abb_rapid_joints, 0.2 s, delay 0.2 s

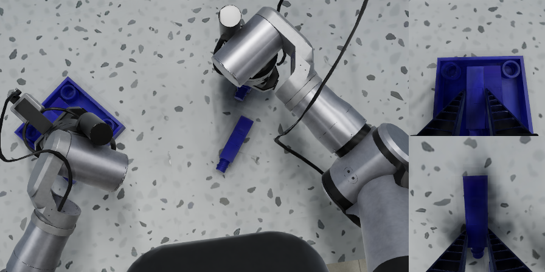R joints -52 -22 35 -68 -34 89 -19, 444 -150 21, 15 -10 -98, -55 -83 0, 30. L joints -17 20 -24 -109 -12 97 19, 392 257 51, 45 38 -81, 66 -76 0, 34. Camera 167 -18 1012, 17 -2 -99, -14 -99 0
T_ROB_R: MoveAbsJ [-52.2,-21.8,34.8,-68.2,-34.1,88.6,-19.3], vmax, fine, tool0;
T_ROB_R: g_MoveTo 29.7;
T_ROB_L: MoveAbsJ [-16.9,20.1,-24.3,-109.4,-11.6,96.6,19.4], vmax, fine, tool0;
T_ROB_L: g_MoveTo 34.1;

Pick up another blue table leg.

T_ROB_R: MoveAbsJ [-52.3,-22.4,34.5,-70.8,-34.5,90.9,-18.4], vmax, fine, tool0;
T_ROB_R: g_MoveTo 14.6;
T_ROB_L: MoveAbsJ [-16.7,20.0,-24.6,-112.0,-11.7,98.9,19.6], vmax, fine, tool0;
T_ROB_L: g_MoveTo 33.9;
